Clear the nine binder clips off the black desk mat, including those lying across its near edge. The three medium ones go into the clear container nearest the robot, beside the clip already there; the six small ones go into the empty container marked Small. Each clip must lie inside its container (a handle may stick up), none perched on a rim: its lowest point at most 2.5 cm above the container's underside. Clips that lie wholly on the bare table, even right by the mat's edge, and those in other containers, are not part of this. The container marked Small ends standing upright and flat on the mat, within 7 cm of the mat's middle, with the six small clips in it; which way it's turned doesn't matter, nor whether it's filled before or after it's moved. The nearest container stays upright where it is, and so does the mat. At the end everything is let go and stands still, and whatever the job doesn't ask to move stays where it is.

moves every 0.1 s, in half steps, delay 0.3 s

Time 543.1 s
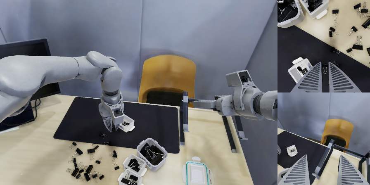C540 R563632394475566571593496536089e625604274 L477683401495600503409497459016e443558332

hold
hold
hold
hold
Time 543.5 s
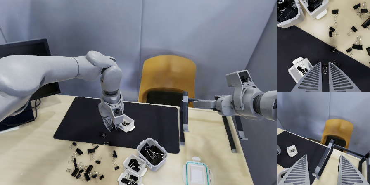C540 R563632394475566571593496536089e625604274 L477683401495600503409497459016e443558331

L500500498500500500504
L513490511506488496490
L526480524509478493490
L533482536513472491504
L535490539515468491500
L535494537513468491500
L537496537513468489500
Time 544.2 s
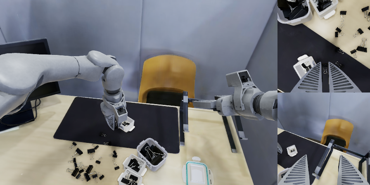C540 R563632394475566571593496536089e625604274 L481681403498600507413501451016e442556331

L537504537513470487500
L535512533511470489500
L528520526509474491500
L522528518507480491500
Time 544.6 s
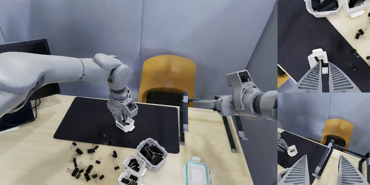C540 R563632394475566571593496536089e625604274 L488679412503599516427514433016e443556331

L511534507504490496500
L502536500
L498530500
L496526500
